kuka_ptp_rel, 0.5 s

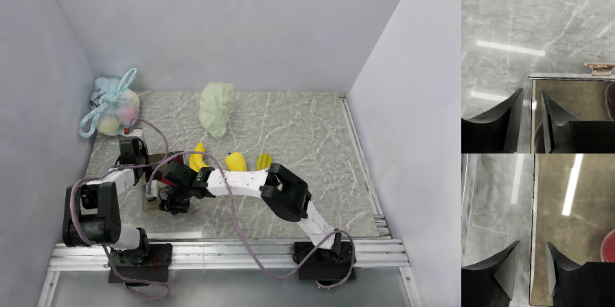R joints 69 128 95 -20 -21 -25, 153 214 47, -13 65 -74, 98 20 0, 31. L joints 5 82 32 5 -4 -4, 334 344 49, 71 13 -70, 18 -98 -1, 23. Camera -176 36 950, 52 -3 -85, -2 -100 2

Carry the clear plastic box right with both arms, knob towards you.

R: PTP_REL {A1 0.21, A2 0.05, A3 0.96, A4 -0.63, A5 0.47, A6 0.37}
R: GRIP(0.0)
L: PTP_REL {A1 0.11, A2 0.04, A3 1.09, A4 -1.06, A5 -0.01, A6 0.17}
L: GRIP(0.0)
